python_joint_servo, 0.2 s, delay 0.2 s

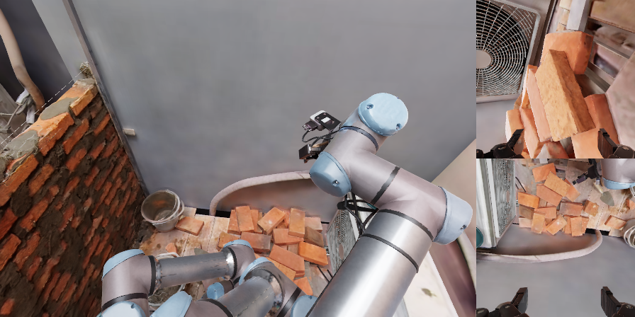R joints 45 -127 110 -95 -71 -40, 373 -302 1032, 49 -2 -87, 2 100 -1, 88. L joints 17 28 85 -260 -81 -95, 319 -184 157, 41 -74 -54, -25 48 -84, 88. Camera -100 -26 1534, 69 -5 -72, -4 -100 3
right.servo_j([0.779, -2.209, 1.922, -1.655, -1.233, -0.704])
right.gripper.move(0.088)
left.servo_j([0.303, 0.481, 1.486, -4.534, -1.416, -1.655])
left.gripper.move(0.088)

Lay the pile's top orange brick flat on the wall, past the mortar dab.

left.servo_j([0.244, 0.521, 1.448, -4.577, -1.380, -1.675])
